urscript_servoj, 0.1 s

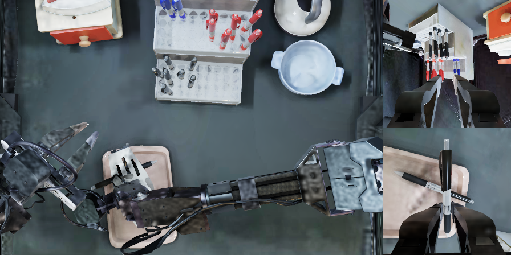R joints 11 45 -34 -15 65 -3, -76 122 61, 18 28 -94, 92 30 26, 8. L joints -40 -19 48 69 77 -116, 6 171 219, 68 -61 -41, 67 74 2, 15. Camera 1 1 852, 2 -1 -100, 1 -100 1
servoj([0.1972, 0.7779, -0.5894, -0.2652, 1.1337, -0.0498]) # right
rq_move(221) # right
servoj([-0.6974, -0.3364, 0.8403, 1.1975, 1.3502, -2.0179]) # left
rq_move(194) # left

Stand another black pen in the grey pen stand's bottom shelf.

rq_move(255) # right
servoj([-0.7621, -0.4006, 0.7817, 1.0318, 1.4407, -1.9824]) # left
rq_move(198) # left
